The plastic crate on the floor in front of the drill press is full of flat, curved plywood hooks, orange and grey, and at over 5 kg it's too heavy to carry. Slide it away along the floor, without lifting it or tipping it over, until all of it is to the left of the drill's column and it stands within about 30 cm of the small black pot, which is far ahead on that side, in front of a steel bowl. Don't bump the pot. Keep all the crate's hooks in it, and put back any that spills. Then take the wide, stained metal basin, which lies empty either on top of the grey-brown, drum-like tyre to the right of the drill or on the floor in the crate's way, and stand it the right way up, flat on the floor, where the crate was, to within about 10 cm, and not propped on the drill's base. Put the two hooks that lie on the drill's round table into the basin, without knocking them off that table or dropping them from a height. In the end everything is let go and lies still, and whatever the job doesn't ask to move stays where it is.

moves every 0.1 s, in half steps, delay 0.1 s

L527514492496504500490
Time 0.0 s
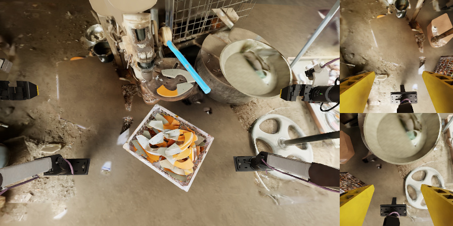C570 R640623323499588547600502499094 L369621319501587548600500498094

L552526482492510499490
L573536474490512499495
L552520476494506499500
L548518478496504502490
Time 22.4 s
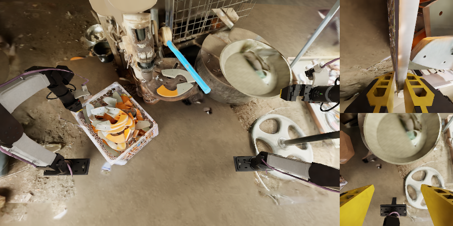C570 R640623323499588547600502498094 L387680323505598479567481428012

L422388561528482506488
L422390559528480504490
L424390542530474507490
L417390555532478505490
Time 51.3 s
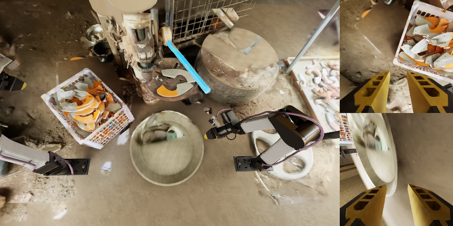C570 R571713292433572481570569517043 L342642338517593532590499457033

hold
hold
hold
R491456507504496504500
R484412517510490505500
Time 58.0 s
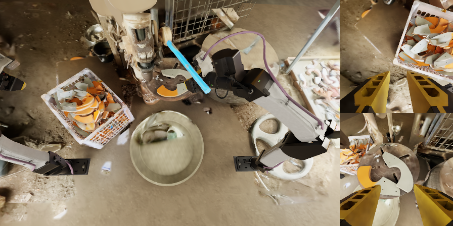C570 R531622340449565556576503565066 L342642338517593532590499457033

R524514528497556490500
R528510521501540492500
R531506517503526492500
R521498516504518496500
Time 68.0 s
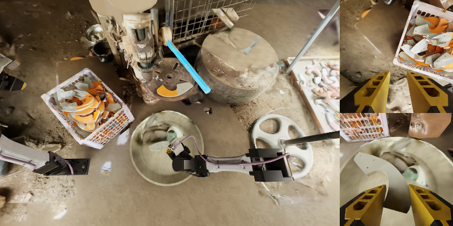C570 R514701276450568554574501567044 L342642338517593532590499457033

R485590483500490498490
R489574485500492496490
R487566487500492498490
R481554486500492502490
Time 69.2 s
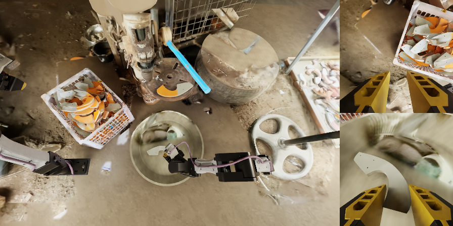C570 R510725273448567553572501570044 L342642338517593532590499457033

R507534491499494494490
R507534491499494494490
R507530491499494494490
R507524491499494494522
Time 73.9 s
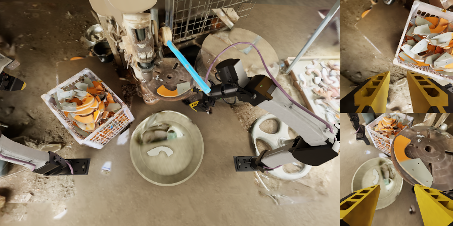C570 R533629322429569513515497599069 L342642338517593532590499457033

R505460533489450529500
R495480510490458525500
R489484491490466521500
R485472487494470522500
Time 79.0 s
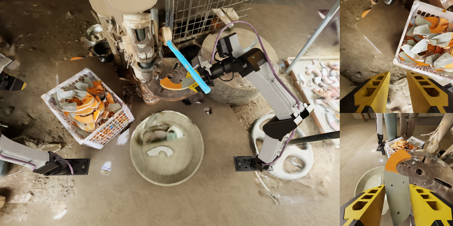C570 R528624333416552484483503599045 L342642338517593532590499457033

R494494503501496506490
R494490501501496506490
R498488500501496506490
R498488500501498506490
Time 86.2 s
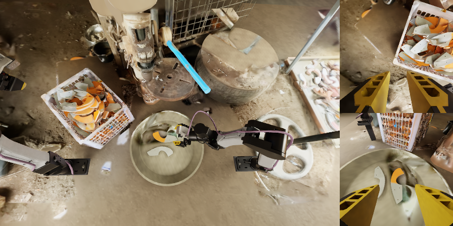C570 R520696292414549512514500599072 L342642338516593532590499457033

R537474491497496490500
R523510490495496490500
R521520490495496490500
R515512491497496492500
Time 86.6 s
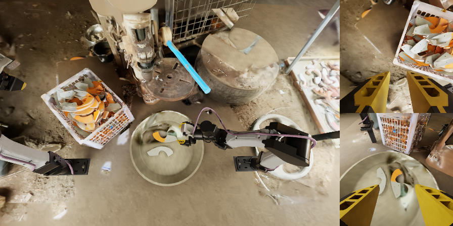C570 R524689292415550513515500599072 L342642338516593532590499457033

R513508491497496494500
R511504493498496496500
R506498497
R502492500
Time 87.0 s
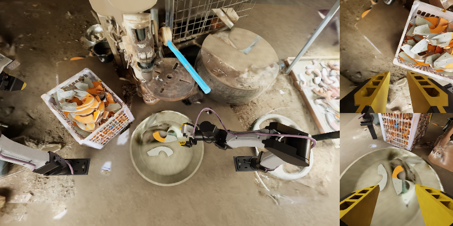C570 R525692290417554510513501599072 L342642338516593532590499457033

R498486504
R498486504
R498490502
R498496502
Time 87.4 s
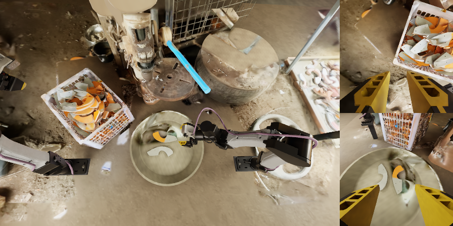C570 R526691291416554510513501599072 L342642338516593532590499457033

hold
hold
hold
hold
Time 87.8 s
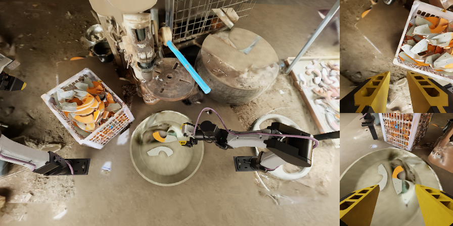C570 R526690291416553510513501599072 L342642338516593532590499457033

hold
hold
hold
hold
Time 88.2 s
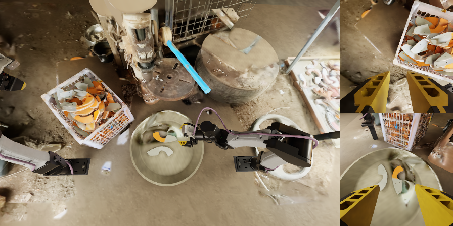C570 R526690291416553510513501599072 L342642338516593532590499457033

hold
hold
hold
hold
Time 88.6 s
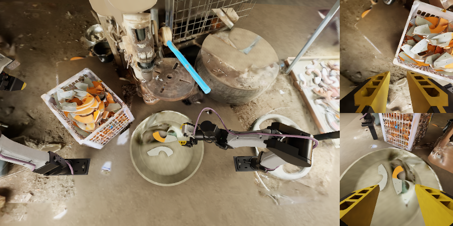C570 R526690291416553510513501599072 L342642338516593532590499457033

done
